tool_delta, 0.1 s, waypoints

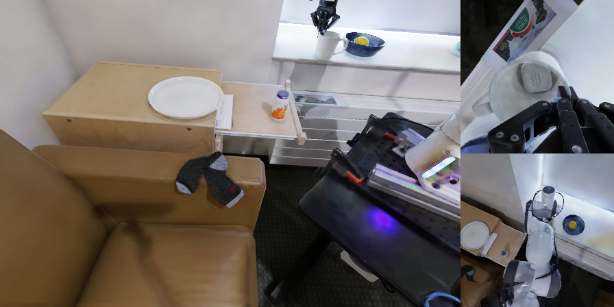R 422 332 1072, 8 99 -6, -63 10 77, 6. Camera 417, 4 72 69, 100 -5 0

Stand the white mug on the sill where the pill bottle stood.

R499507496498502500494
